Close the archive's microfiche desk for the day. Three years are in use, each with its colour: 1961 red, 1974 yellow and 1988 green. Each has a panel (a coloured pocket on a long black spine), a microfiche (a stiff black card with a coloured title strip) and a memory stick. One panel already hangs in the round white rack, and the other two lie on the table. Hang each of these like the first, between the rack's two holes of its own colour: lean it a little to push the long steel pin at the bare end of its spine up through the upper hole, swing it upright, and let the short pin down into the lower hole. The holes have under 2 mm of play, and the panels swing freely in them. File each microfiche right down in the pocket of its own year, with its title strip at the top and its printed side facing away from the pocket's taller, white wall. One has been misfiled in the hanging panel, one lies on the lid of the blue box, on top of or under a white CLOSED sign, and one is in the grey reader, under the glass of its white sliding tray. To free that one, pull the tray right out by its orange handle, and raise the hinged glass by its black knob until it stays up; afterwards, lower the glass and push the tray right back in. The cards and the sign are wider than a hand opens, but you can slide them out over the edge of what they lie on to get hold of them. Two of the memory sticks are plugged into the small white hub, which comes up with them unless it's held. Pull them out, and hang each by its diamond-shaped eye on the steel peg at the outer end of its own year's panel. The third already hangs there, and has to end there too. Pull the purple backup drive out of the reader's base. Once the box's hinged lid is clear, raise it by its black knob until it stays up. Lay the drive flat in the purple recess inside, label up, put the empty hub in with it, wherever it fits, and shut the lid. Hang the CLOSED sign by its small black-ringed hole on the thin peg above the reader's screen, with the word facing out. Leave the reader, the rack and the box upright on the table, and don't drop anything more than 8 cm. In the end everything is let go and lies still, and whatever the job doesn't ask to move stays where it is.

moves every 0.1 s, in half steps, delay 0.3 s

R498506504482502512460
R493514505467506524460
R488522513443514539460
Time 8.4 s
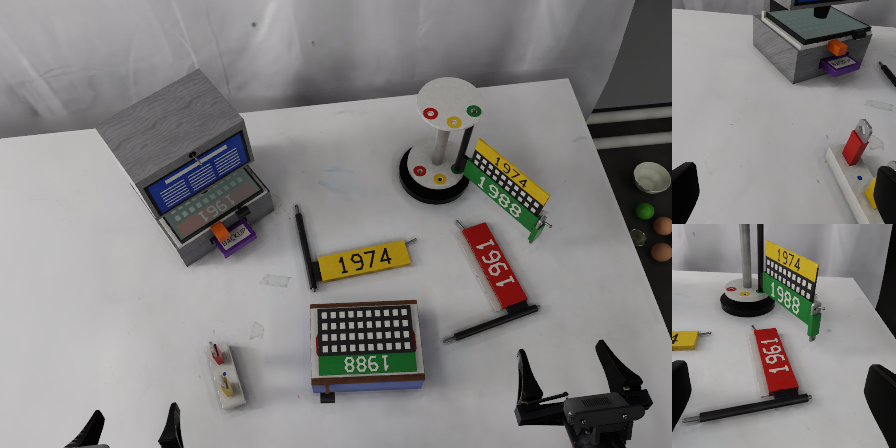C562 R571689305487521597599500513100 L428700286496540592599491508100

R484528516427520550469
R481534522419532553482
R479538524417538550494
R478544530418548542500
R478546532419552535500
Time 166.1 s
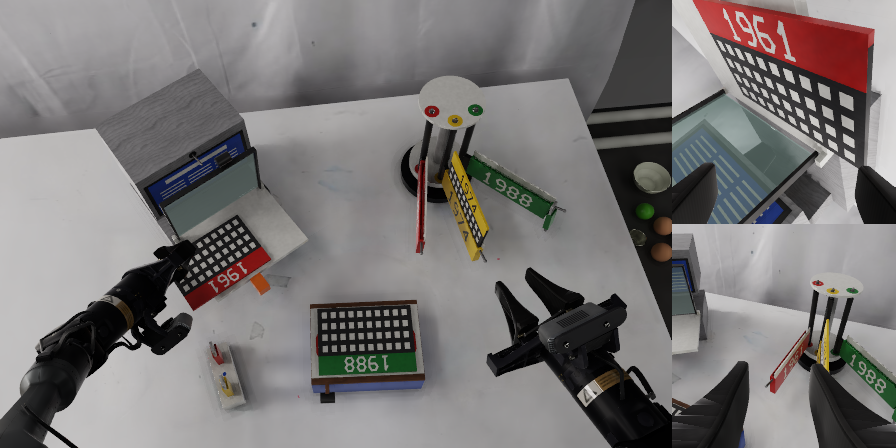C562 R549656316459525588590500543034 L432701342532553579433571479078

L519510444491500439500
L517502458494500451500
L509496477497500471500
L505496489498500484500
L502496496499498490500
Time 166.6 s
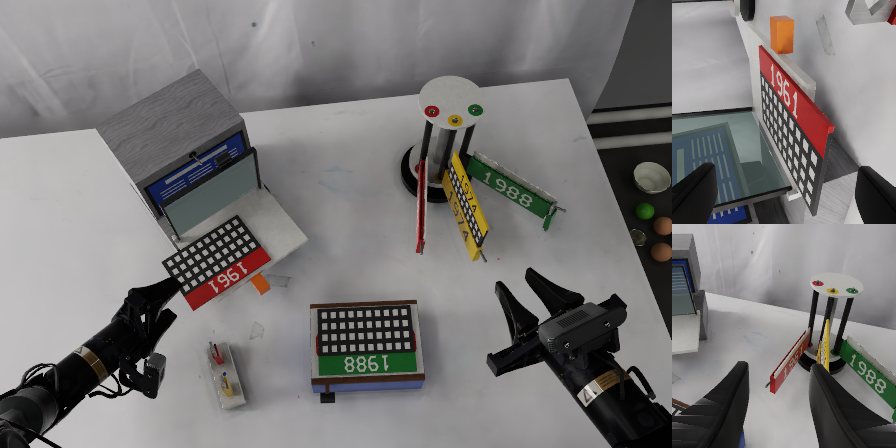C562 R549656316459525588590500543034 L434704329553537576469592476078

L500498496499498492500
L500498496499498492500
L500498498499498492500
L500498498499498494500
hold
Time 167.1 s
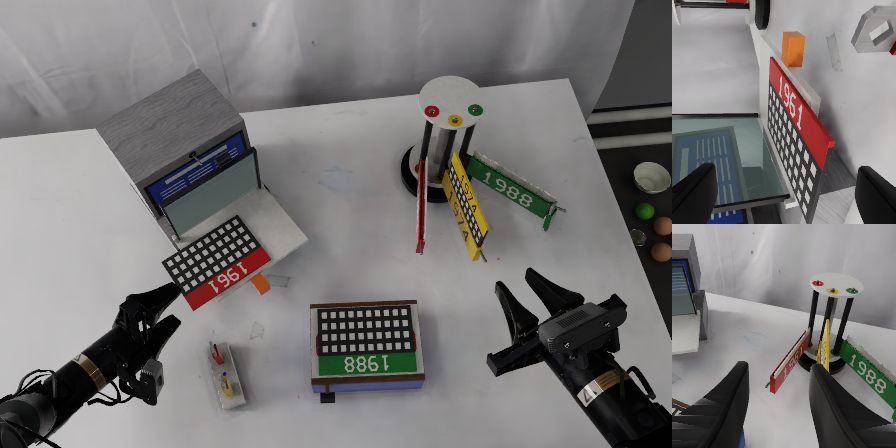C562 R549656316459524588590500543034 L435704326557533575478594475078

hold
hold
hold
hold
L508500515
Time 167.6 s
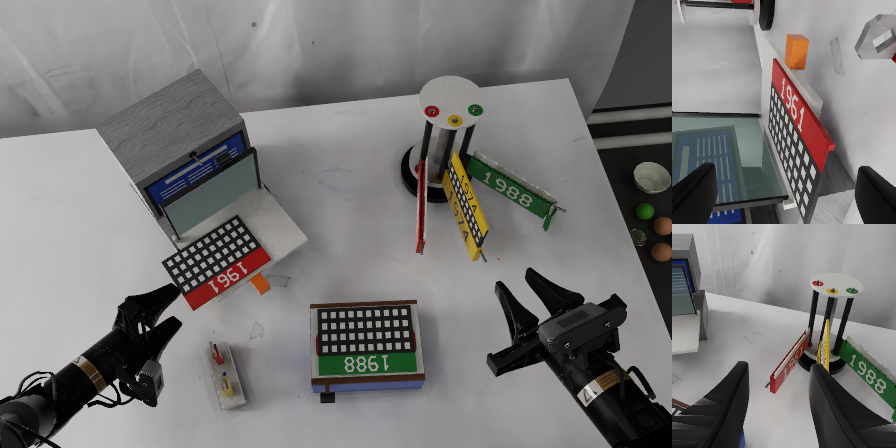C562 R549656316459524588590500543034 L435704326557532576481595475078

L514500530
L521502539
L521506545502500502500
L519510543
L519512541
L519512539
L518510536
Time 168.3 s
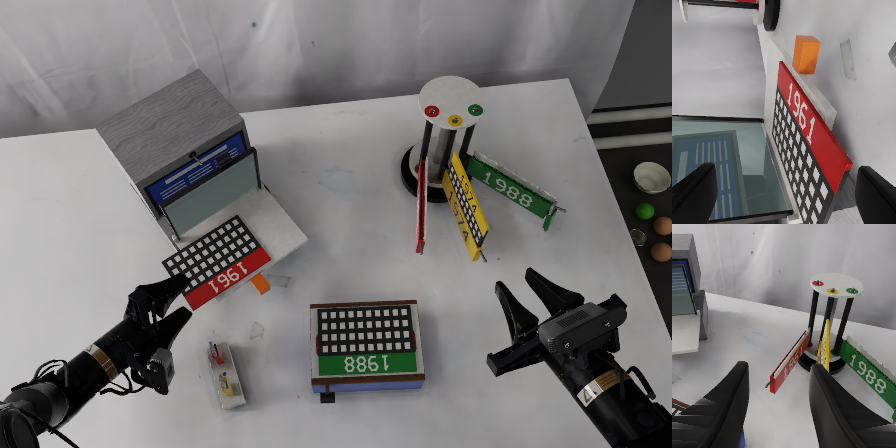C562 R549656316459524588590500543034 L439705331558530575483595474078

L511506526
L504504517
L503490512
L503478512
L504470515
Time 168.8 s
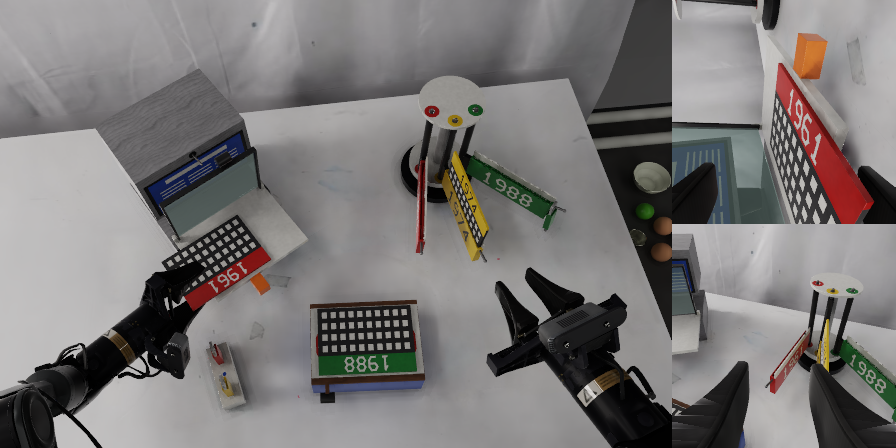C562 R549656316459524588590500543034 L443707336558531576484595474078

L506466513
L507474509
L505484507503504504500
L503490506503504504460
L502490504503504504460
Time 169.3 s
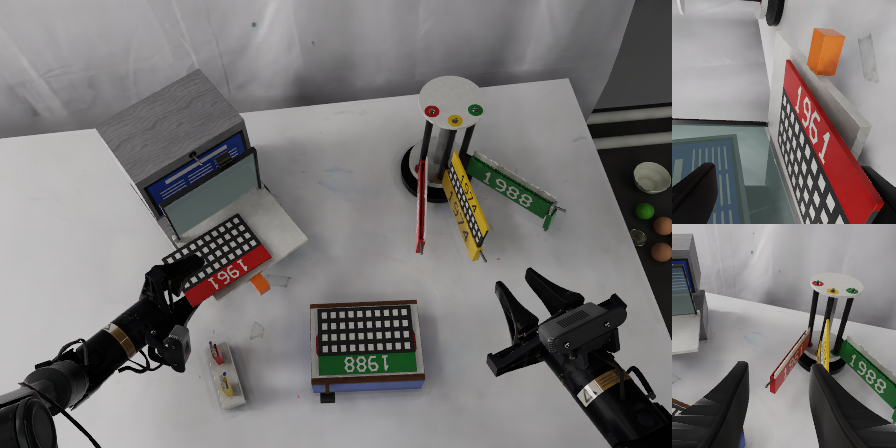C562 R549656316459524588590500543034 L443704338557531576484595473078

L502492504503502504460
L502492504503502504460
L502492504502502504467
L502494504502502504485
hold
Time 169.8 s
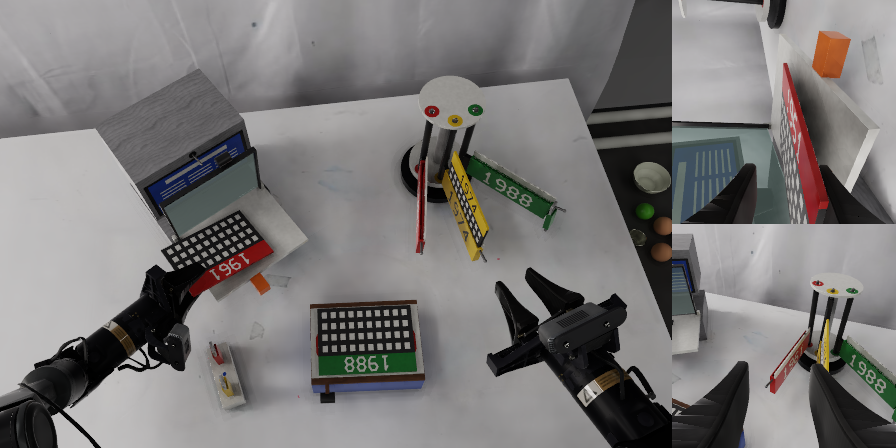C562 R549656316459524588590500543034 L443703338558531576483595474024

hold
hold
hold
hold
hold
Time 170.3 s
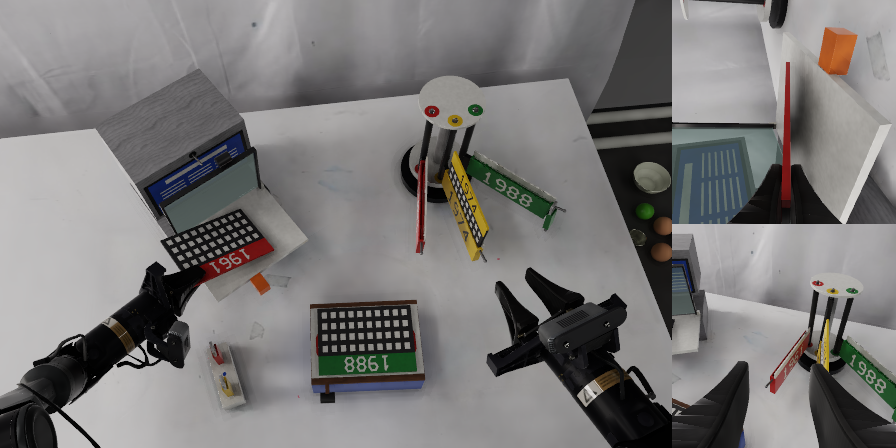C562 R549656316459524588590500543034 L444702339558531576482595475004

hold
R529500512500514500500 L499482492
R558500521500526502500 L500462486500502498497
R593500529500542502500 L530460486503510494497
R615500530500552502500 L560464489507516491497
R600500522498544502500 L594462507512520485497
R577502513498534502500 L622452521517520480497
R541502507498518500500 L627442552520508470497
R518506504498508500500 L622440575520494466497
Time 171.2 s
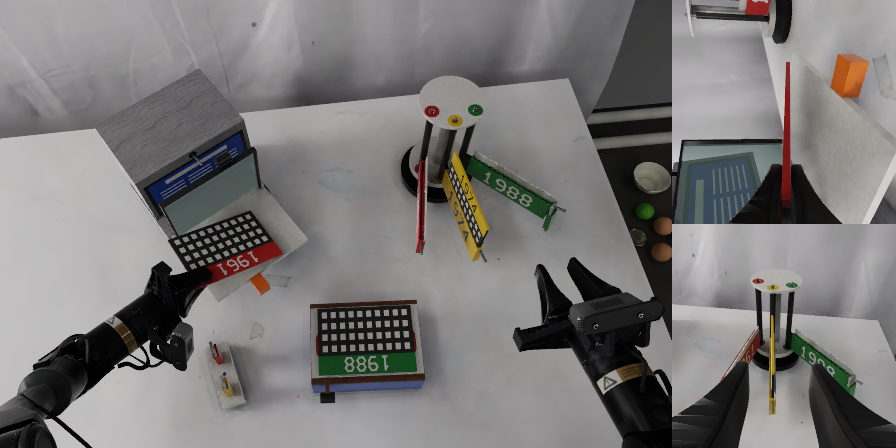C562 R564656321480524595598501520034 L449698336562531572481595475004

R506506503 L617442585513482459497
R502506502 L615444582508474455497
R502506502 L608450574498468447497
R502506502 L600454569493464443497
R500506502 L591456561488460436497
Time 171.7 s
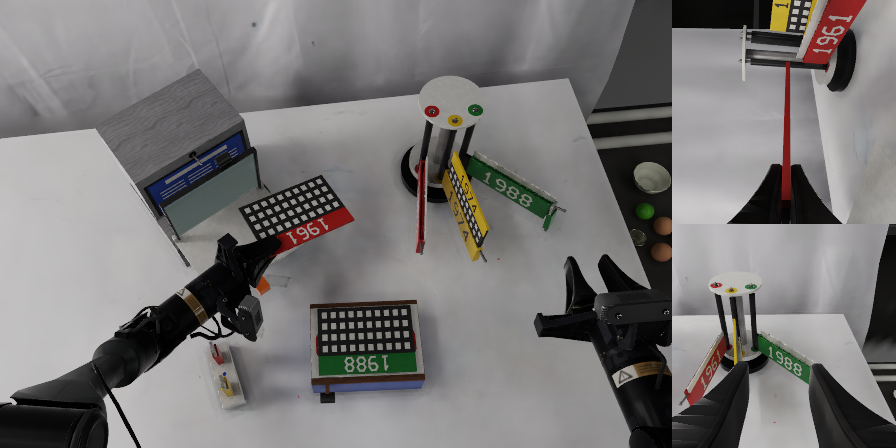C562 R571655322491524597600502509034 L474690345569515571495599485004

R500506502 L586458557482458431497
R500504502 L579462544479458427497
R498504502 L575466531475460424497
L566472518472460418497
L562476507468462416497
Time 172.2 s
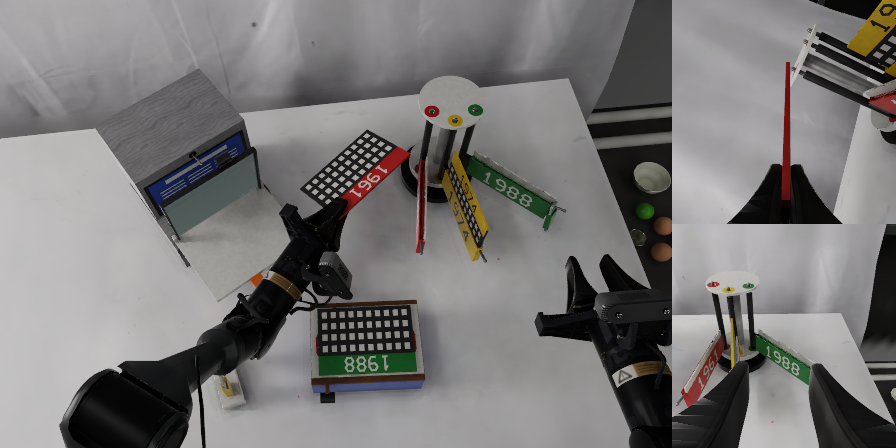C562 R572656322491524597600502508034 L501682358551495586540590481004

L555480499466464413497
L551486492462466411497
L550488486464472417497
L551490482465480421497
L541506491471486440497
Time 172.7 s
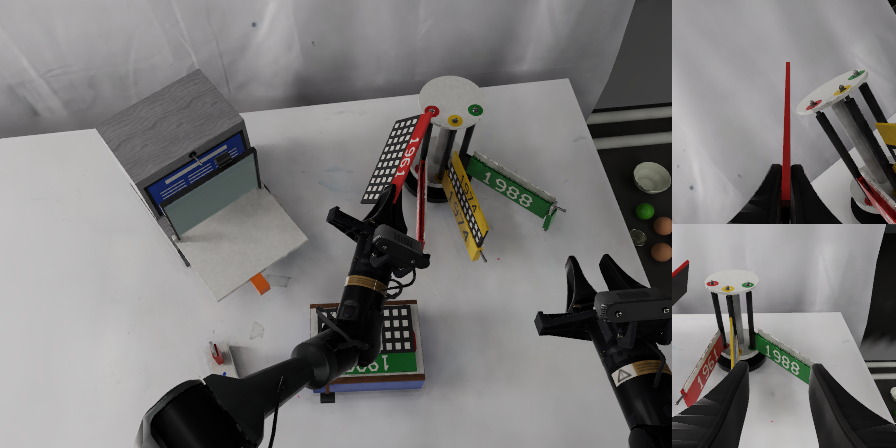C562 R572656322492524597600502508034 L517677360527493596581555481004

L532520500475490457497
L514538516481492477497
L503546527483494492497
L495534522490496499497
L490518517
